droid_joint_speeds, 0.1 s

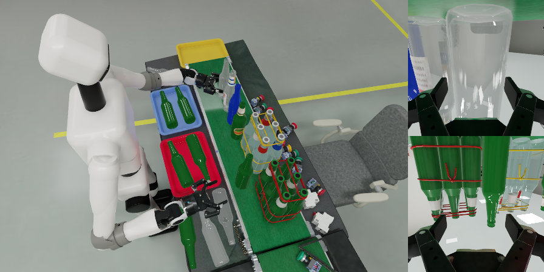R joints 21 -23 -12 -121 -122 7 -14, 387 -304 230, 98 20 0, -20 98 0, 88. L joints -31 24 -8 -41 102 45 -23, 574 306 150, 84 -55 -1, 55 84 0, 80. Camera 227 -661 1215, 13 53 -84, 97 -23 0

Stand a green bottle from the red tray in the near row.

[0.00, 0.00, 0.00, 0.00, 0.00, 0.00, 0.00, 0.00, 0.02, 0.00, 0.01, -0.03, 0.00, 0.00, 0.01, 0.09]
